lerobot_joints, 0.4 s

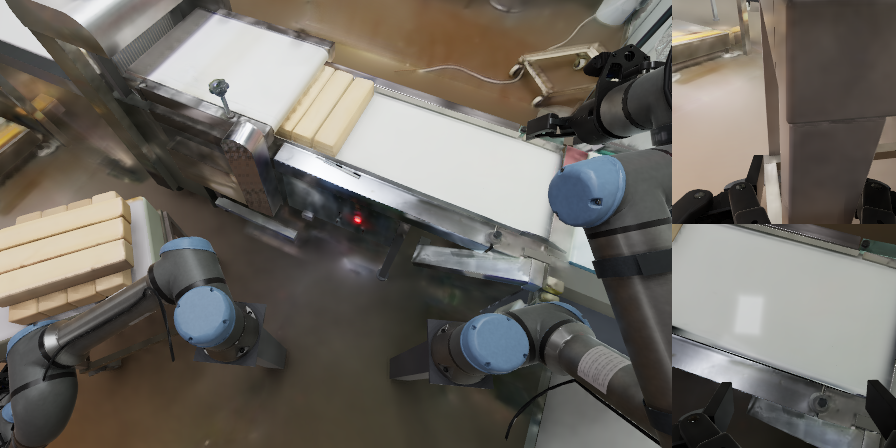R joints -73 -53 -112 -77 82 15, 368 -371 427, 49 0 -87, -1 -100 -1, 88. L joints 33 -195 -31 -71 25 118, -79 1119 -362, 87 34 -37, 36 -93 0, 53. Camera -119 29 920, 46 2 -89, 9 -100 2
{"right_j1.pos": -73.0, "right_j2.pos": -52.9, "right_j3.pos": -112.0, "right_j4.pos": -76.6, "right_j5.pos": 81.9, "right_j6.pos": 15.0, "right_grip.pos": 100, "left_j1.pos": 32.8, "left_j2.pos": -194.5, "left_j3.pos": -30.7, "left_j4.pos": -71.4, "left_j5.pos": 24.6, "left_j6.pos": 118.1, "left_grip.pos": 61}

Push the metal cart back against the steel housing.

{"right_j1.pos": -73.0, "right_j2.pos": -52.9, "right_j3.pos": -112.0, "right_j4.pos": -76.6, "right_j5.pos": 81.9, "right_j6.pos": 15.0, "right_grip.pos": 100, "left_j1.pos": 32.9, "left_j2.pos": -193.8, "left_j3.pos": -32.2, "left_j4.pos": -74.3, "left_j5.pos": 25.3, "left_j6.pos": 121.7, "left_grip.pos": 60}
